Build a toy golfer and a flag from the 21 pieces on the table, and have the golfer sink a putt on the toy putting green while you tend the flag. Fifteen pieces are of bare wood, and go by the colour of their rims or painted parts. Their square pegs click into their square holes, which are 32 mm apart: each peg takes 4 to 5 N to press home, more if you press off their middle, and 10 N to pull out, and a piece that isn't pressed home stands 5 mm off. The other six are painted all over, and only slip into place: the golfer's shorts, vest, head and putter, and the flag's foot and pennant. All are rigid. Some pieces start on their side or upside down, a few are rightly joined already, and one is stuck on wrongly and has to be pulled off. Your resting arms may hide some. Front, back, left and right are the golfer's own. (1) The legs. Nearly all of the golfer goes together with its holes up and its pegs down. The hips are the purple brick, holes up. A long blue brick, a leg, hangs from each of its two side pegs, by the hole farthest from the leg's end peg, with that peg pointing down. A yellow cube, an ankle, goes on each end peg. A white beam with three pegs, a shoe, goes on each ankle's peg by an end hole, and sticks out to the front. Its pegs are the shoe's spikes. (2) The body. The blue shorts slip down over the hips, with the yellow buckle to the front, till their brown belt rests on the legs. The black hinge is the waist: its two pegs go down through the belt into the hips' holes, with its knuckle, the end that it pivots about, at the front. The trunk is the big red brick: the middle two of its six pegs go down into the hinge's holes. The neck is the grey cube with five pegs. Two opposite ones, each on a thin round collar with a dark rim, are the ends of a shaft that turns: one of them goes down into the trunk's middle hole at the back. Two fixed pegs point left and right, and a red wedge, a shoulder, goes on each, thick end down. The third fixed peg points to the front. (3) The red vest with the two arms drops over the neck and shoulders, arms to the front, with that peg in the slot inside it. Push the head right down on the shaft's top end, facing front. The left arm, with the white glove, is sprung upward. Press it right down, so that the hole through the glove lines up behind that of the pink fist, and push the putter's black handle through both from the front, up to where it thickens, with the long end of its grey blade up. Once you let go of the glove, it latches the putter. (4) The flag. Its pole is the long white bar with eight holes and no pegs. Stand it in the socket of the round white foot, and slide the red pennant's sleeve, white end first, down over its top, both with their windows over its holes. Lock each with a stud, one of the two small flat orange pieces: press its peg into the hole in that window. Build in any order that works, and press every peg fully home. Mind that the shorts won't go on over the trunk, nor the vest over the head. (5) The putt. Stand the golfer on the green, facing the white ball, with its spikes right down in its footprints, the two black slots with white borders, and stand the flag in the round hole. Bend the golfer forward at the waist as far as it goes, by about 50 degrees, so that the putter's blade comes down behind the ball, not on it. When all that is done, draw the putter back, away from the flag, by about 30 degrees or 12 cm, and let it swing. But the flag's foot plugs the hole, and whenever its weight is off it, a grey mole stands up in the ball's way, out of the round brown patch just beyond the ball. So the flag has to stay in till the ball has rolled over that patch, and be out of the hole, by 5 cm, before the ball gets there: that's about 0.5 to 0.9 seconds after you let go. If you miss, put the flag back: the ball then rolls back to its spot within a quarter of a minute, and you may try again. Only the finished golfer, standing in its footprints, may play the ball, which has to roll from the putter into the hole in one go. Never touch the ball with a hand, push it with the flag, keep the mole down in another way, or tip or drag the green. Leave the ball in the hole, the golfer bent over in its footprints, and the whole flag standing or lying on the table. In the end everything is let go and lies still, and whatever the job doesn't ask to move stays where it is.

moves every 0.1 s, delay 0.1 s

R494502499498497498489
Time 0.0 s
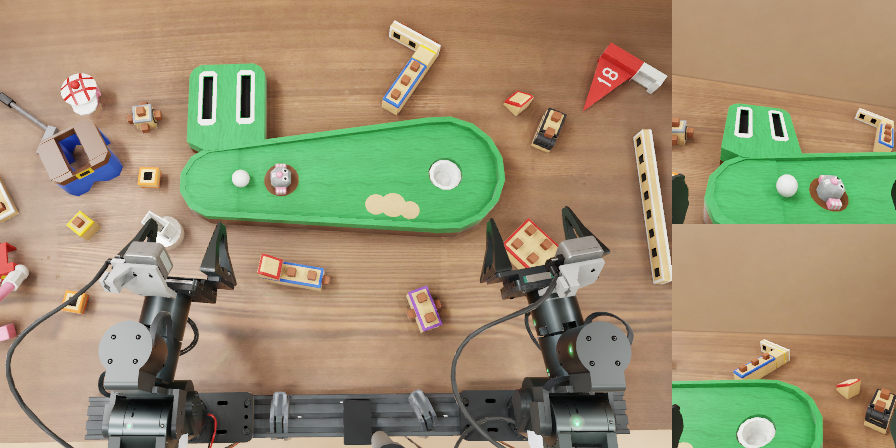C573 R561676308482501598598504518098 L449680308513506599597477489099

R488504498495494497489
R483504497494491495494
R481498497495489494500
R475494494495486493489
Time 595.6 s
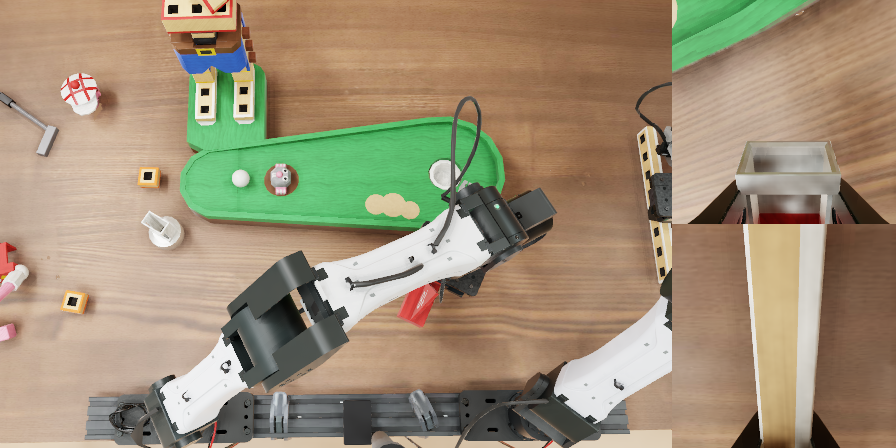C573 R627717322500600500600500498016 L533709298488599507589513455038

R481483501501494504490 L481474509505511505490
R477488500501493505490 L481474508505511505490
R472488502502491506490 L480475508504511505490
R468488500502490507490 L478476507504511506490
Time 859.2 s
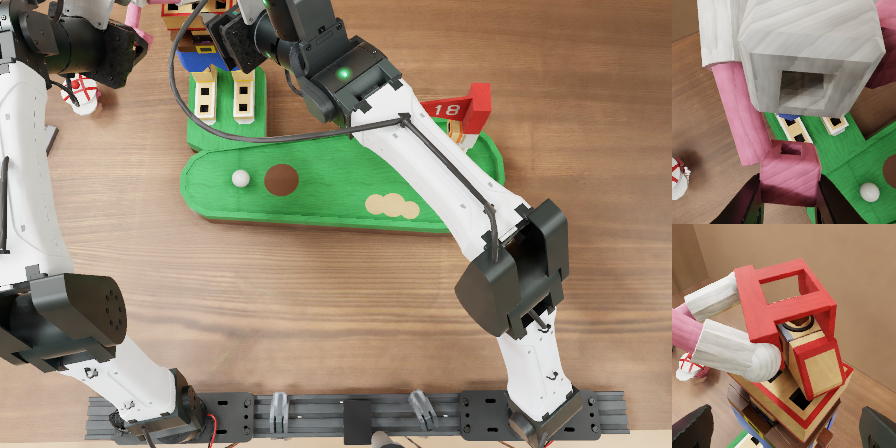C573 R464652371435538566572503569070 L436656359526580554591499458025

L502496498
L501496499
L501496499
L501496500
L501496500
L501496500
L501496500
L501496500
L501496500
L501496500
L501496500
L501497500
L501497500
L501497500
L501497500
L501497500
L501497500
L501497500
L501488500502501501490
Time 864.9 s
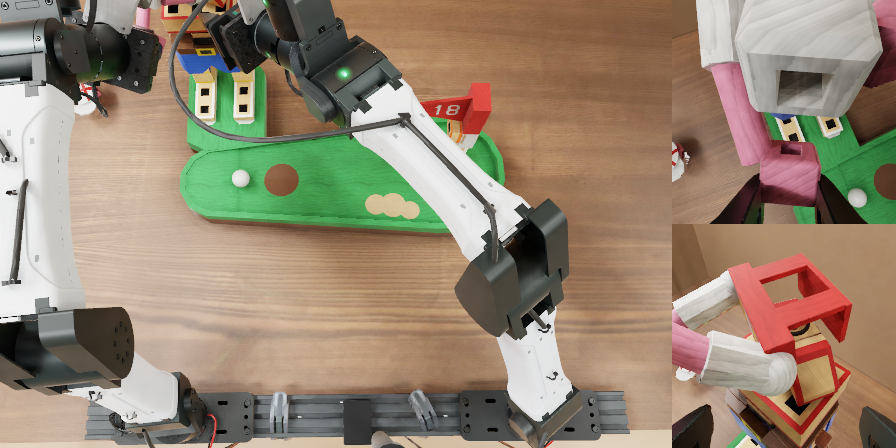C573 R464652371435538566572503569070 L441654356517580558595503468025

L498500500
L498500500
L498500500
L498500500
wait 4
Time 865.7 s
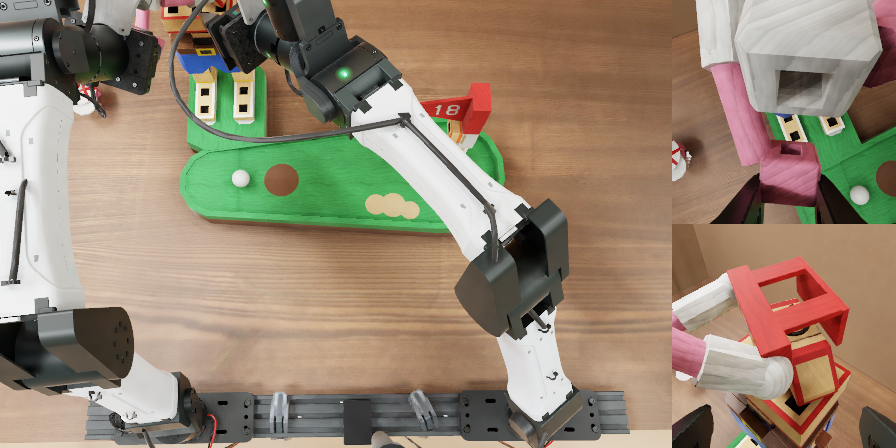C573 R464652371435538566572503569070 L440655356516580557594504467025

L500498501
L500498502
L501498502
L501499502
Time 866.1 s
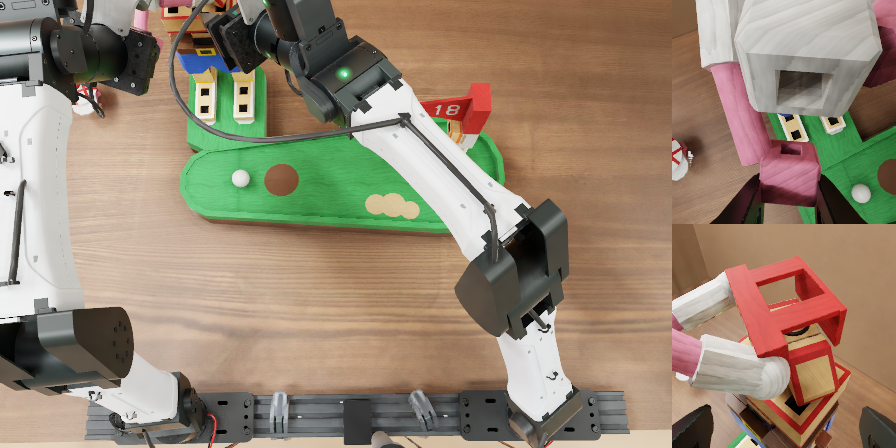C573 R464652371435538566572503569070 L440654356516580557594504467025

hold
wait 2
L501501502
L501502501
L501502501
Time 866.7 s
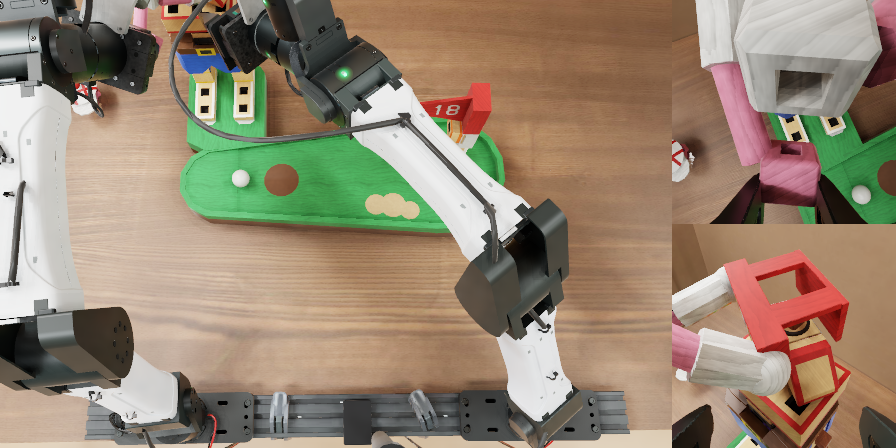C573 R464652371435538566572503569070 L440654356516580558594505467025

L501502501
L499503502499500498490
L498504503499501497490
L497505504500501497490
L497507505499502497490
L499508504499502498490
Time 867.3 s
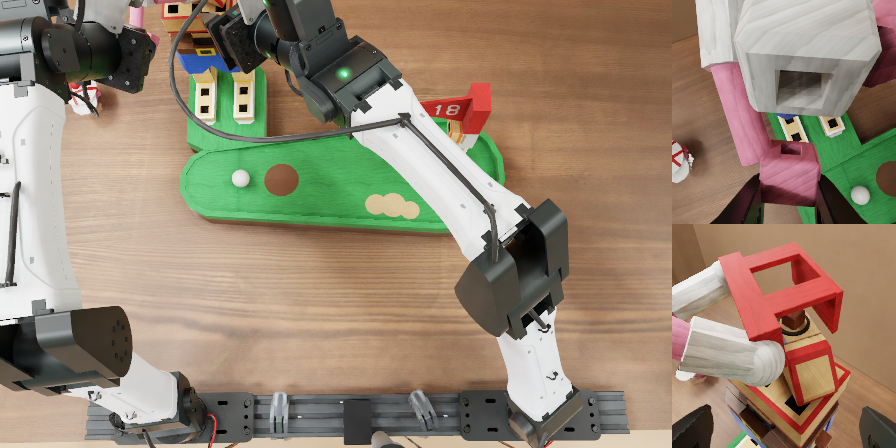C573 R464652371435538566572503569070 L439653356518579558594503467025

L500508505
L501506503
L501506503
L500506503
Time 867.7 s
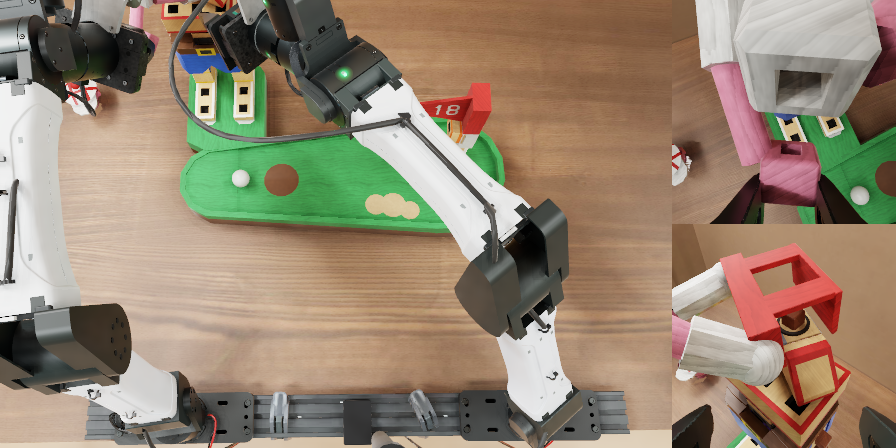C573 R464652371435538566572503569070 L439653356519579558594502466025

L500506503
L500506503
L500506503
L500506503
L500506503
L500505503
L500503501
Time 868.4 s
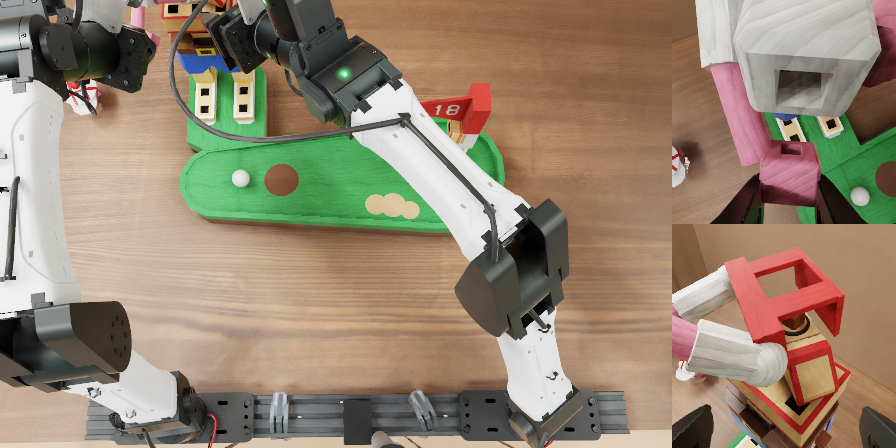C573 R464652371435538566572503569070 L439654357520579557594501466025

L500502501
L500502501
L500502501
L500502501
L500502501
L500502501
L500502500
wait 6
L500505499498500500490
L500508498
L500509497497500500490
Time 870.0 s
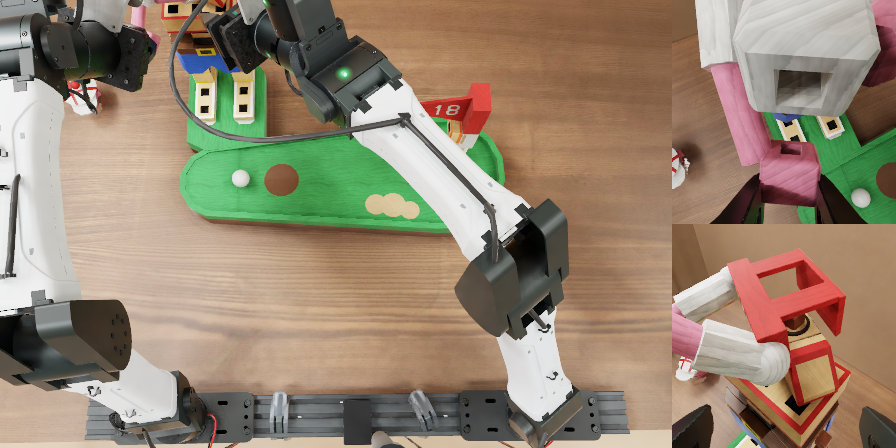C573 R464652371435538566572503569070 L439655357520579557594501465025

L500508497
L500505498
L500506498
L500507499
L500507499
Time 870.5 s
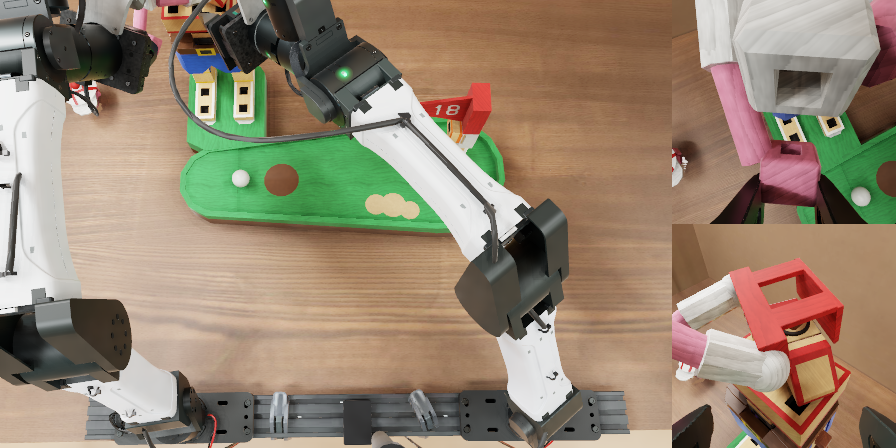C573 R464652371435538566572503569070 L439656357520580556594501465025

L500505499
L500505499
L500504499
L500504499
L500504499
L500504499
L500504499
L500503499
L500503499
L500503499
L500503499
L500503499
L500503499
L500503499
L500503499
L500503499
L500503499
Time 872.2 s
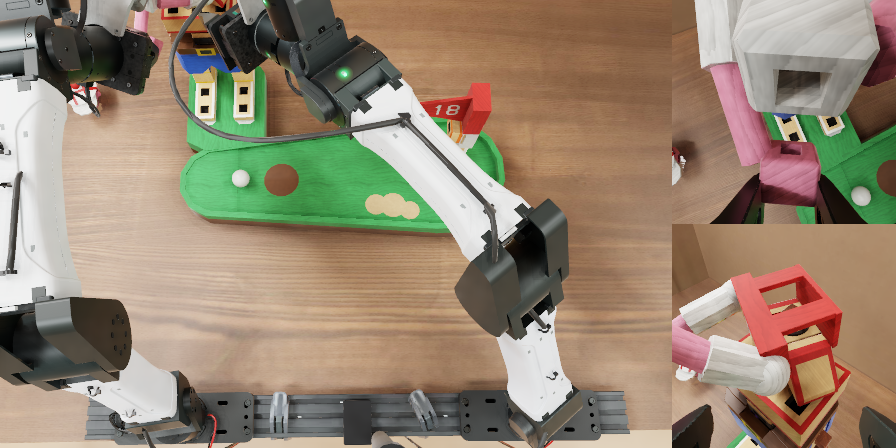C573 R464652371435538566572503569070 L439657357520580556594501465025

L500502499
L500502499
L500502499
L500502499
L500502499
L500502499
L500502499
L499502498497500501490
L499502497496500503490
L499502499496500503490
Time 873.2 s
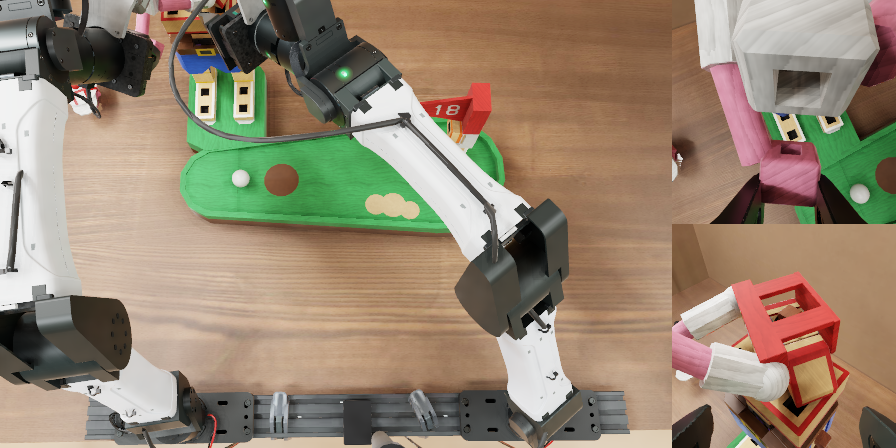C573 R464652371435538566572503569070 L439659356521582553594499465025

L498500501499499504490
L497498502500499504490
L498497503501500502490
L498497504
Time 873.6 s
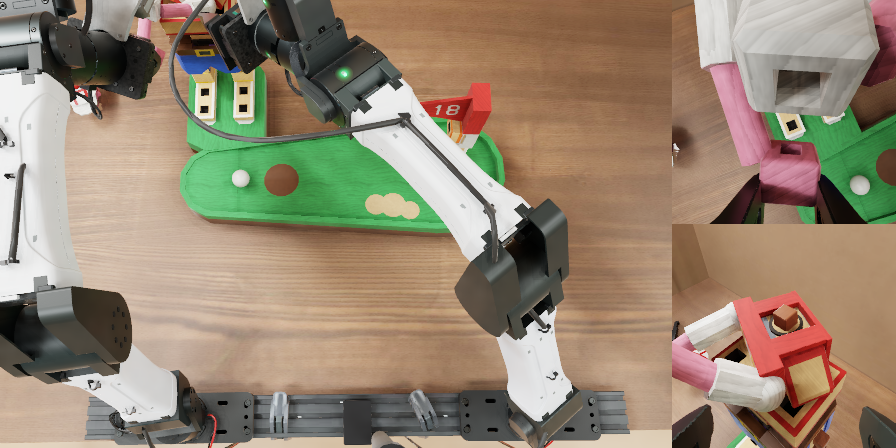C573 R464652371435538566572503569070 L439660356519584551594499466025

L498497504
L498497503
L499497503
L499497503
L499497503
L499496503
L500496503
L500496503
L499496503
L499496503
L499496503
L499496503
L499496503
L499496503
L498496503
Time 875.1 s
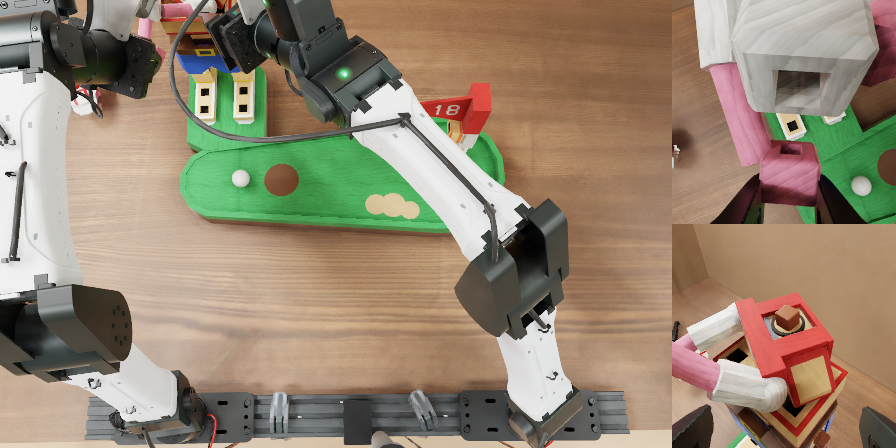C573 R464652371435538566572503569070 L439661356520584551594499465025

L498496502
L499495501
L499496501
L499495501
L499495500
L499495501
L499495501
L499495501
L499495500
L498496501
L498496501502499501525
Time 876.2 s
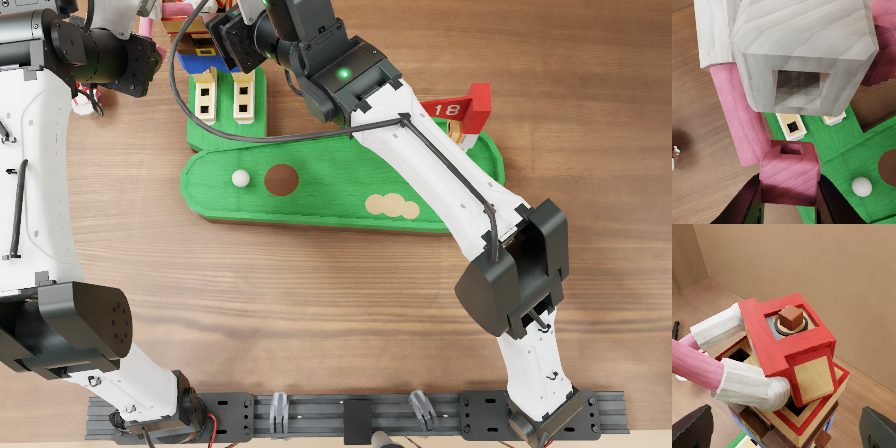C573 R464652371435538566572503569070 L439661357520584551594499465025

L499496501502499501525
L500496500502499500515
L501496500
L501496500
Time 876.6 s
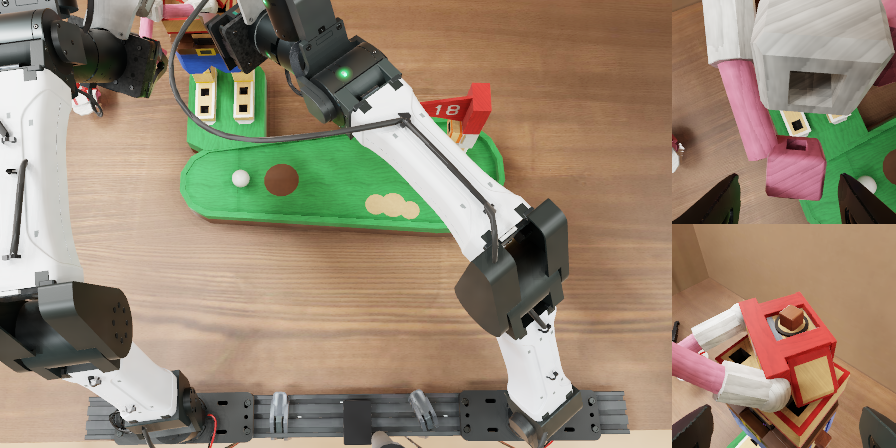C573 R464652371435538566572503569070 L438661357518584551594501466048

L501496500
L497480490504500499500
L493463480505499498500
L491462469506499498500
L490462465509498498500
L490471459510498498519
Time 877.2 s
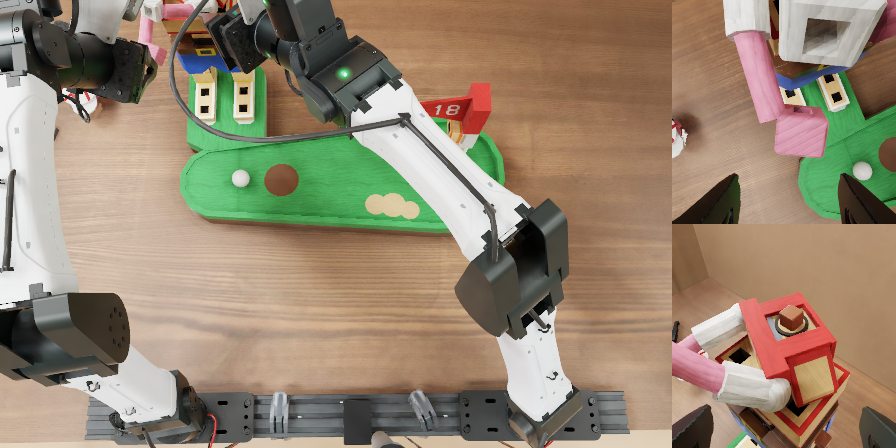C573 R464652371435538566572503569070 L434655350516584553595501469048

L489484456510497497519
L492492469508498497509
L489503476508498497516
L486512482510497497516
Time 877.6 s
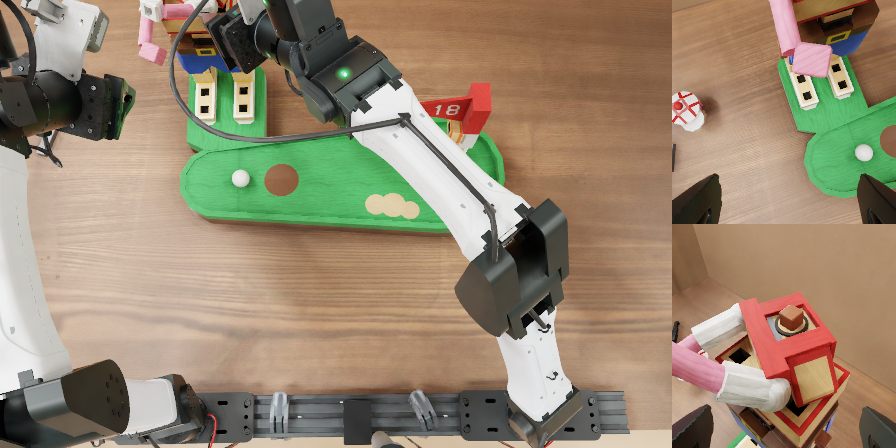C573 R464652371435538566572503569070 L429651340513578561597503474075

L482525489508497496519
L484528499507497496512
L486529506506498496506
L488531507504498495500
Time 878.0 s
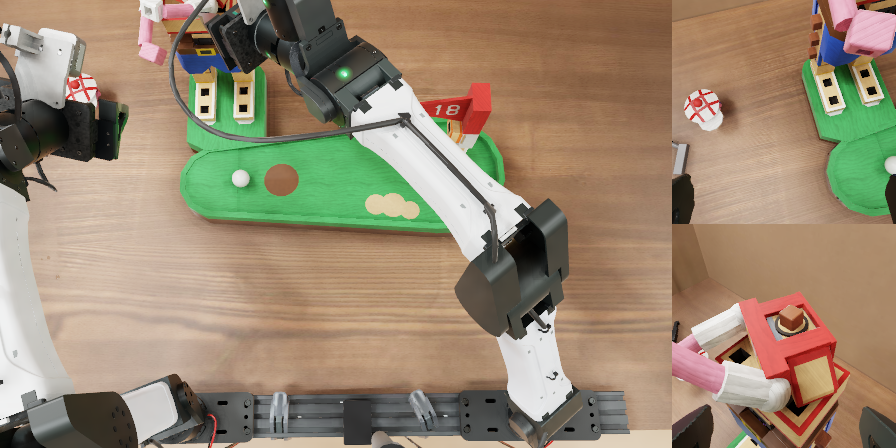C573 R464652371435538566572503569070 L421661340510573568598505481094

L489530508504498495500
L489532510503498495500
L489536510501498494500
L486538511502497493500
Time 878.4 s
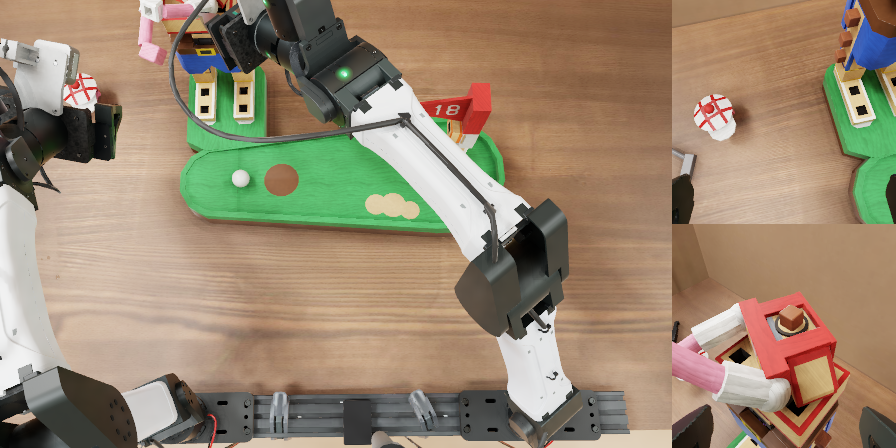C573 R464652371435538566572503569070 L415670345508569572599505484094

L485538512504497494500
L484539511504496494500
L485539511504496493500
L485539511504496493500
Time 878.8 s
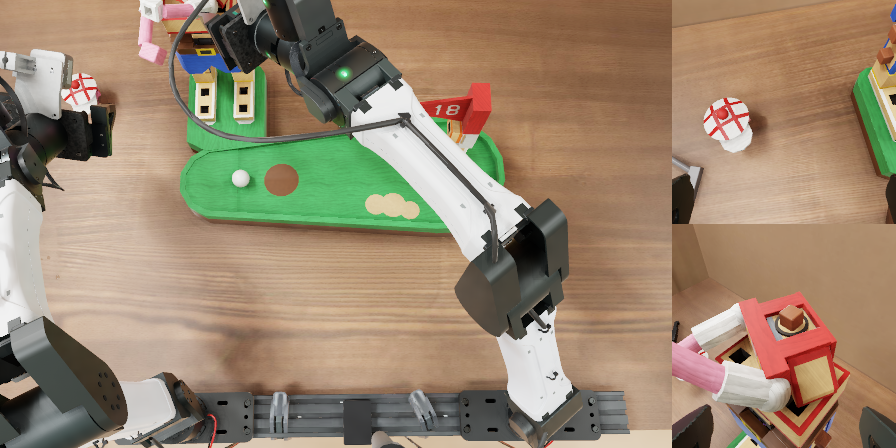C573 R464652371435538566572503569070 L407680351504563577599506489094

L485539511504496493500
L485539511504496493500
L484539511504496493500
L484538510504497493500
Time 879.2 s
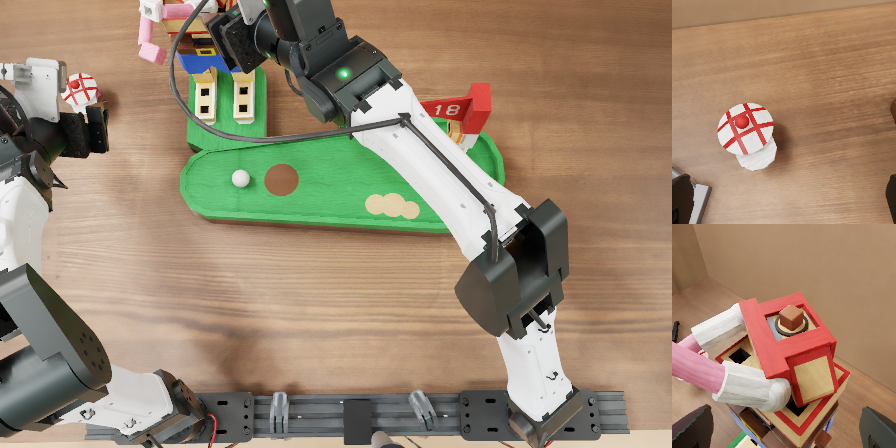C573 R464652371435538566572503569070 L400691358501557582600506495094

L485535512504497494500
L488531511504497494500
L491526510503498494500
L493519508503498495500
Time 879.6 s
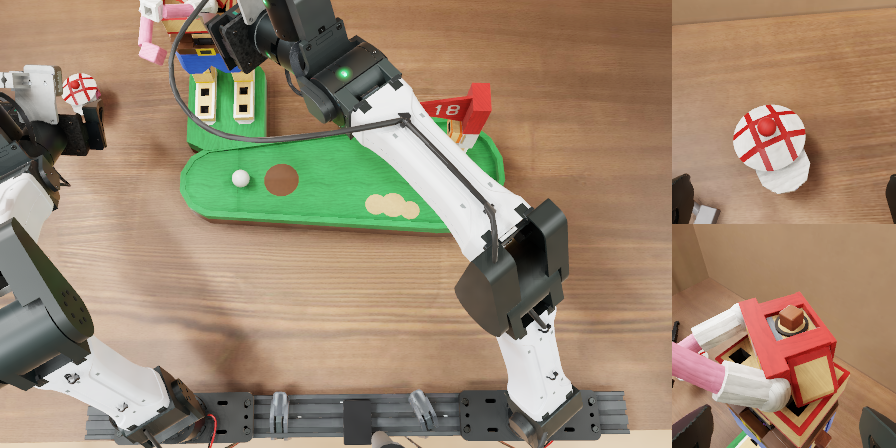C573 R464652371435538566572503569070 L394702363499553585600504499094

L495513508503499495500
L496508509503499496500
L496504509503499497500
L497500510504499498500
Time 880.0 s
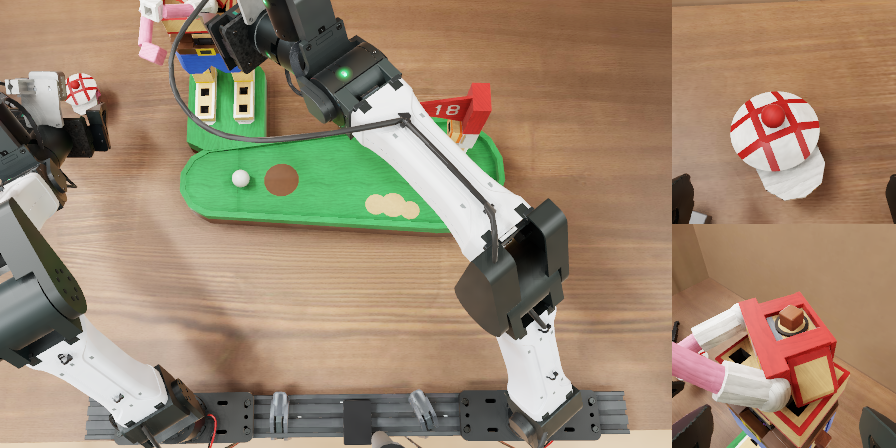C573 R464652371435538566572503569070 L393707365498553585600502501094

L497498510504500498500
L498499509503500498500
L498500509503500498500
L499499509503500498500
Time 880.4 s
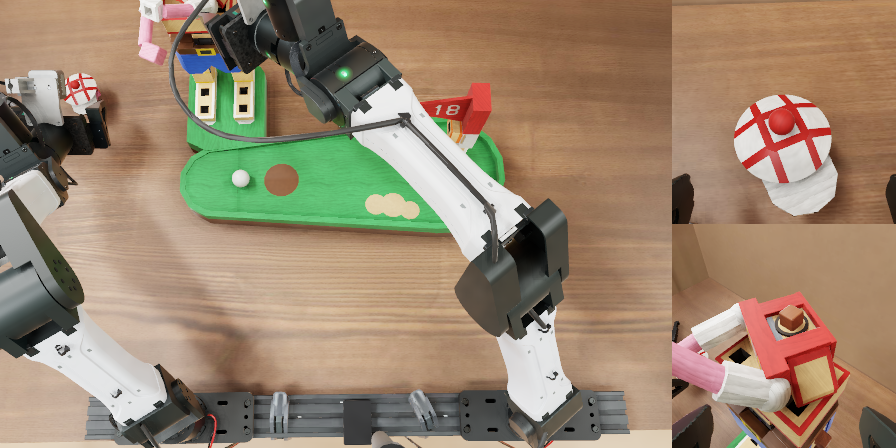C573 R464652371435538566572503569070 L391709367498552585600502501094

L500497507503500498500
L500496505503500499500
L500494504503500499500
L500495504
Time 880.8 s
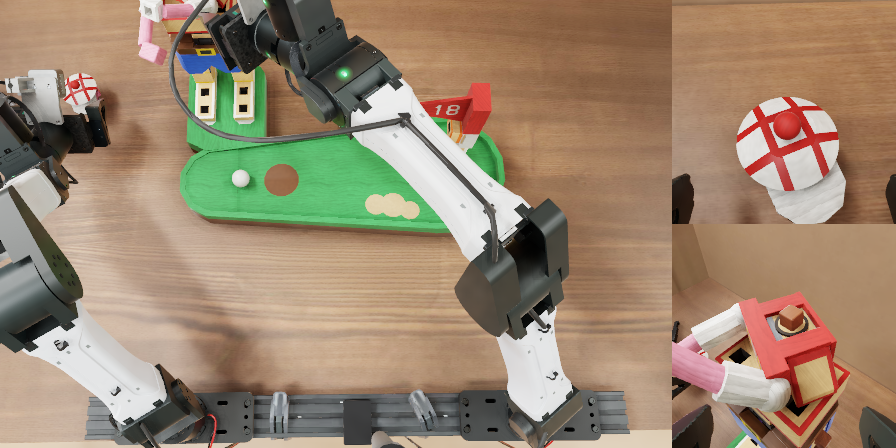C573 R464652371435538566572503569070 L391710368498551586600501502094

L501496503
L500496503
L500496503
L500496503
L501495503
L501495503
L501496503
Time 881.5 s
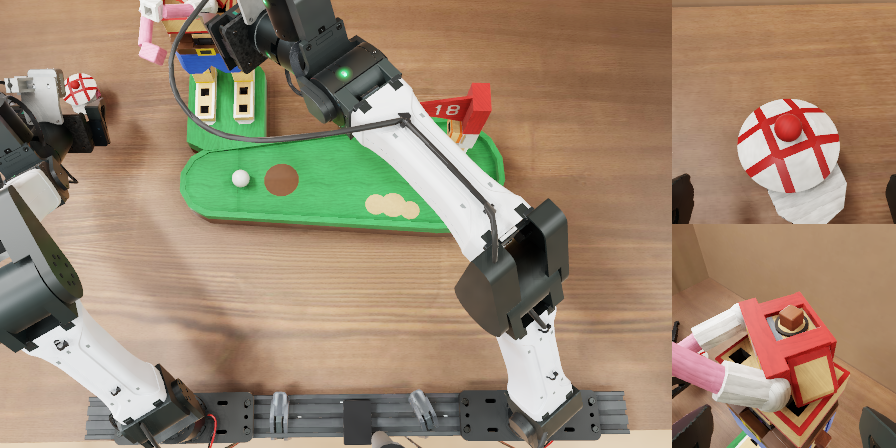C573 R464652371435538566572503569070 L391710368498551586600501502094

L500496503
L500496503
L501496503
L501496502
L501496502
L500496502
L501496502
L501496502
L501496502
L501496502
L501496502
L501497502
L501497502
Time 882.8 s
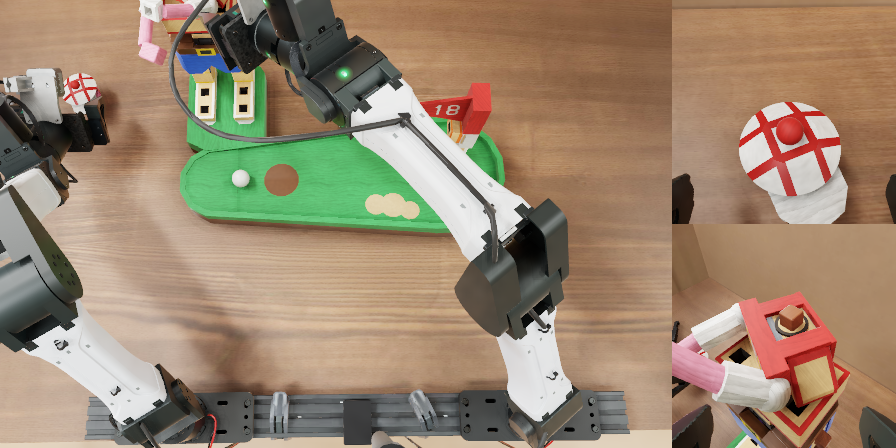C573 R464652371435538566572503569070 L390709369497551586600501503094

L501498501
L501498501
L501499501
L501502508
L501505515
L500507517
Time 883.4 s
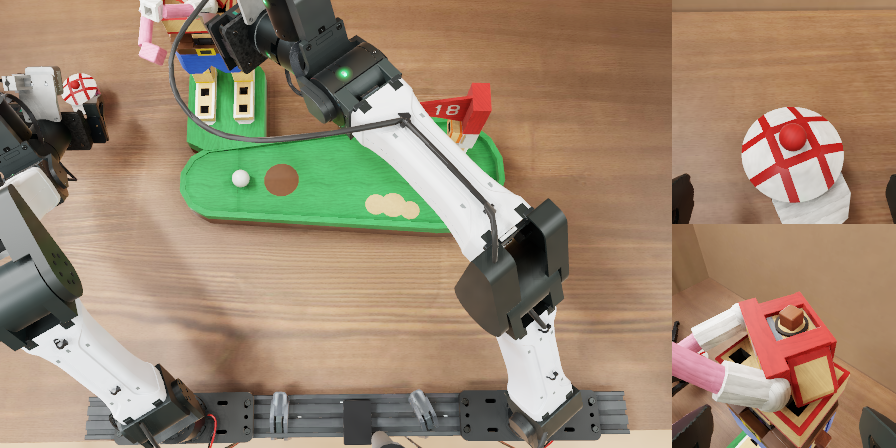C573 R464652371435538566572503569070 L389709371497550587600501503094

L502507513
L502505511
L501504509
L500505509
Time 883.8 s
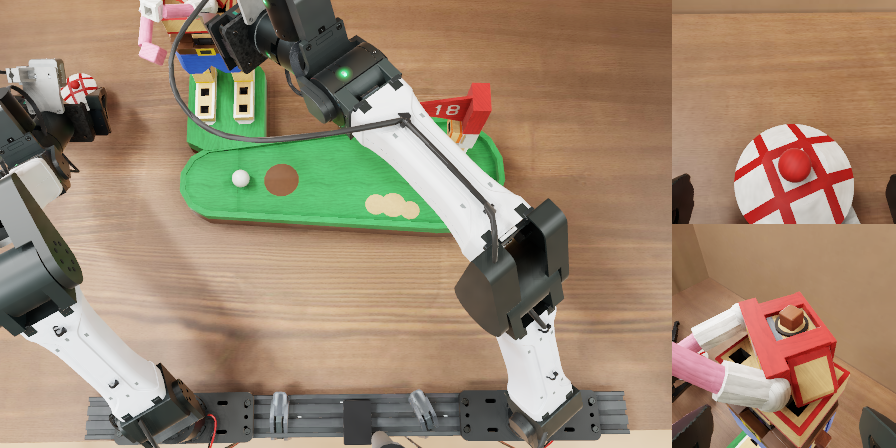C573 R464652371435538566572503569070 L390711374498550587600500502094

L501506509
L500506509
L500505508
L500503506
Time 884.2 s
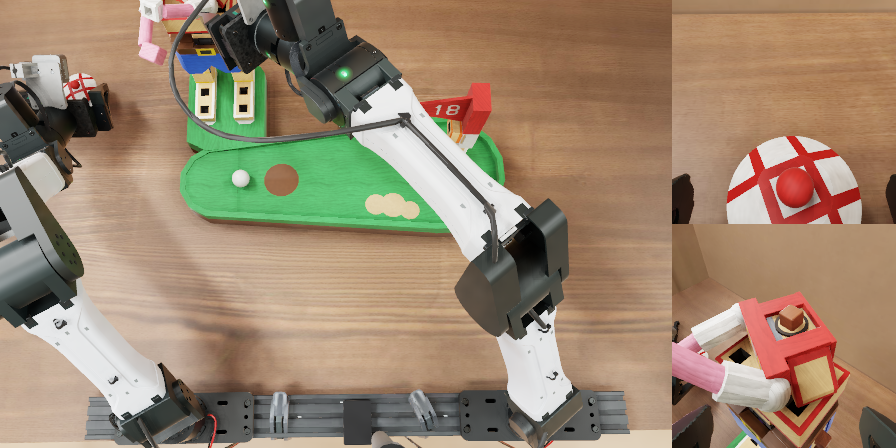C573 R464652371435538566572503569070 L390713377499550587600500502094

L500502503
L501501502
L501502501
L501502501
L501502501
L501502501
L501502501
hold
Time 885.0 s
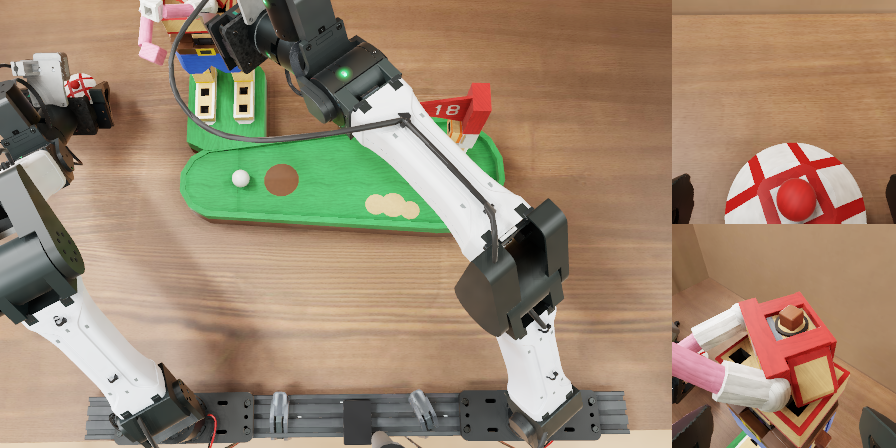C573 R464652371435538566572503569070 L390713378498550587600500502094

hold
hold
hold
hold
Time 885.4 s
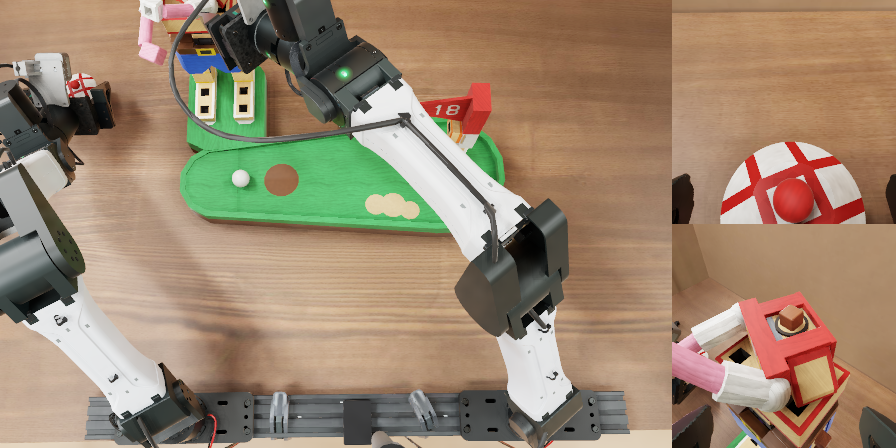C573 R464652371435538566572503569070 L390714378498550587600500502094

L500499500500500500460
L500500500500500500460
L500500500500500500475
L500500500500500500488
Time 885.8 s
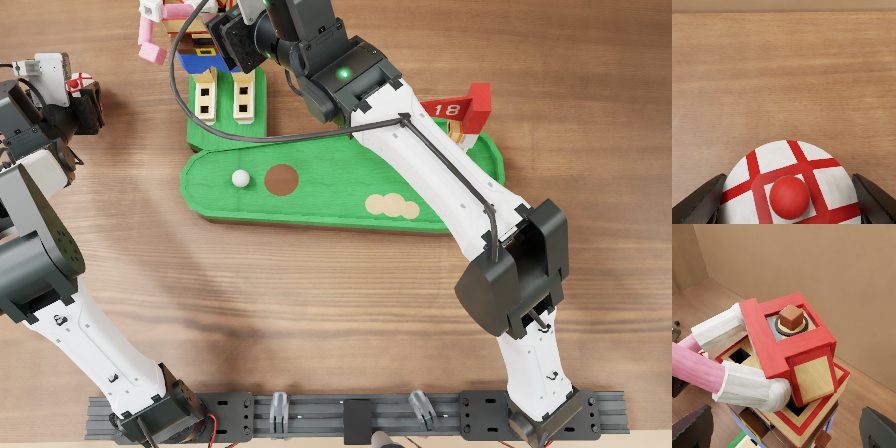C573 R464652371435538566572503569070 L390714378498550587600500502060

L500500500500500500489
L500500500500500500489
R501499495505498502500 L500484500501500501490
R502498490510497504500 L500470501
R504500486509496503500 L500463501
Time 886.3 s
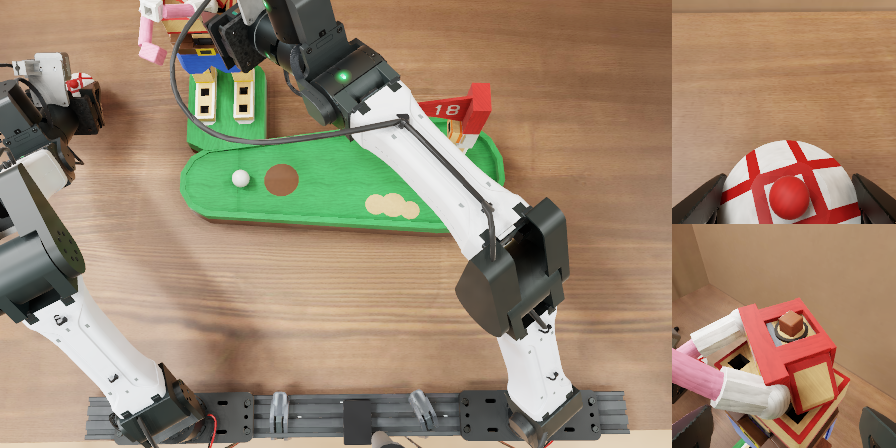C573 R464654371434533568572502569070 L390714378498551586600499503060

R504492482511495504500 L501449504503500502490
R502484480515494507500 L500436509505501503490
R502485482512495505500 L500439510507501503490
R502491482510495504500 L501436510507501503490
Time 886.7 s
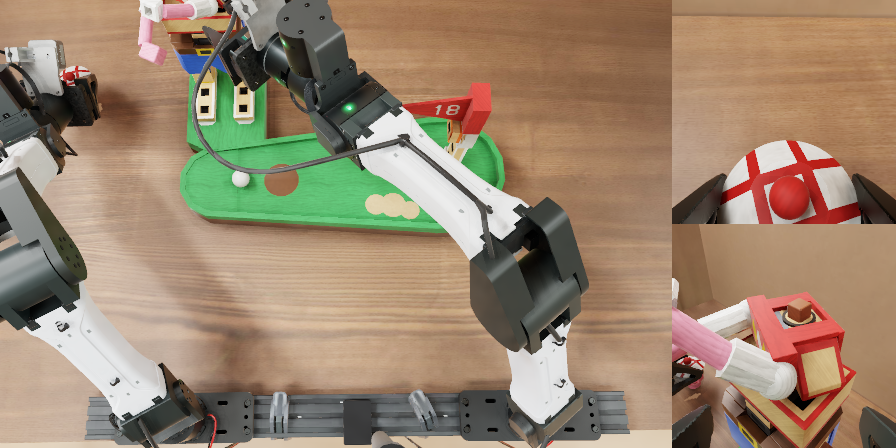C573 R465656368431521569570497571070 L390704380499552585600499502060

R502493483511495504500 L504440508504502502490
R502493482512495505500 L505437509504502502490
R502491486508496503500 L506429509506502503490
R501490489504497501500 L507426506506502503490
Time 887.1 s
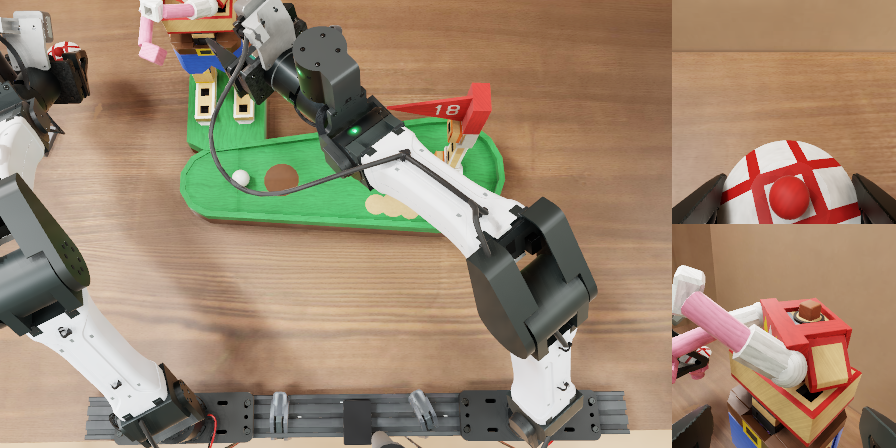C573 R465658366428511568568494573070 L391694383501554584600498500060

R501485491503497501500 L508426504506502503490
R501483492504498501500 L506440502506501503490
R501484492503498501500 L507442499506501503490
R501484493503498501500 L510442495504501502490
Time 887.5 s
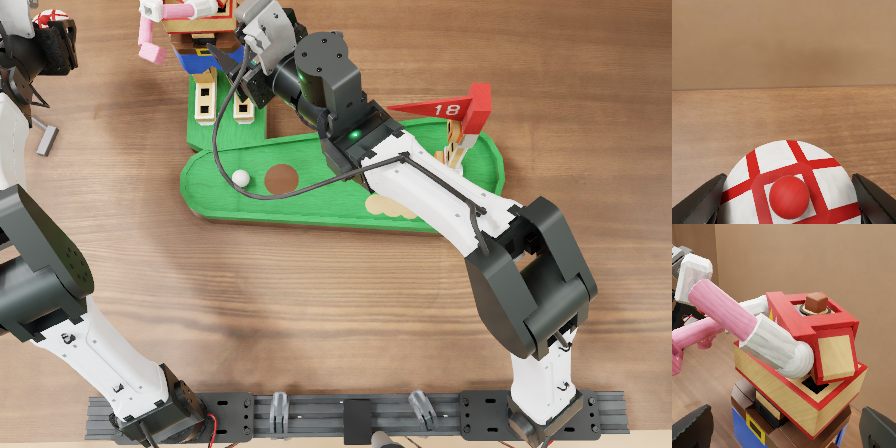C573 R465658366427511568567493573070 L393680385502553585600499499060

R502484493503498502500 L511435494504501502490
R501484493503498502500 L509439495506501503490
R501484493503498502500 L510436493507501504490
R501485493503499501500 L512438489505501503490
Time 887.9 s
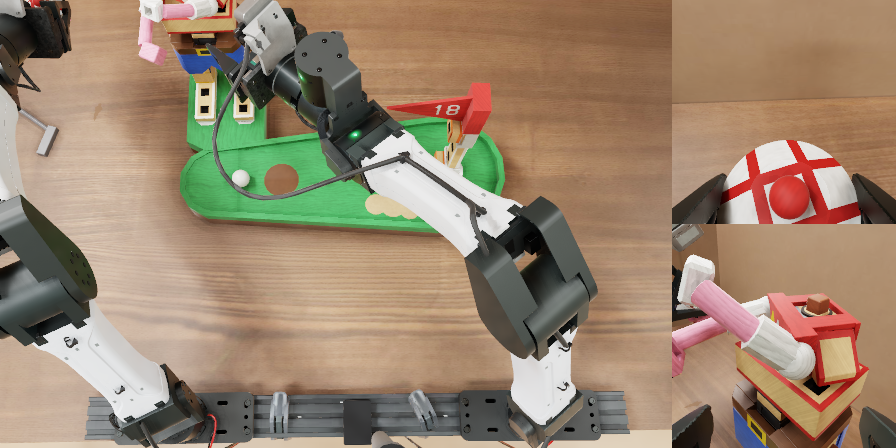C573 R465658366427511567567493574070 L396669385503553585600499497060

R501486493502499501500 L514436488505502502490
R501485493503499501500 L511442490506501503490
R501485494503499502500 L513441487507501503490
R502485494502499502500 L516442484505502502490
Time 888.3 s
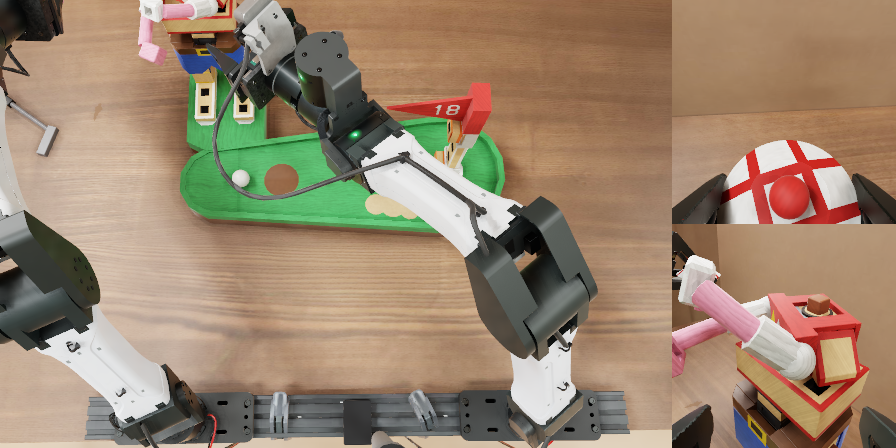C573 R465658366427511567567493574070 L399658384504553585600499496060

R502486494 L519438482504502502490
R501486494 L514446485506502502490
R501486494 L521449489506503502490
R501487494 L530456491503504501490
